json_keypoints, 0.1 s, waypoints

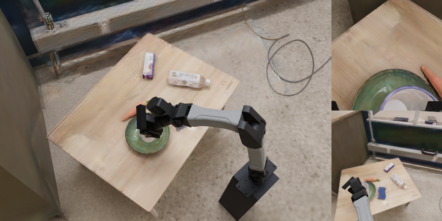R 422 247 123, 50 50 -71, 78 -61 12, 37. Camera -65 576 1311, 37 -33 -87, -66 -75 0
{"arm": {"points": [362.4, 186.0, 207.8, 399.8, 263.7, 119.6, 444.1, 229.3, 126.2]}}

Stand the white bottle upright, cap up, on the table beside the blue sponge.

{"arm": {"points": [358.9, 175.7, 258.9, 395.6, 254.3, 171.3, 440.2, 220.3, 177.6]}}
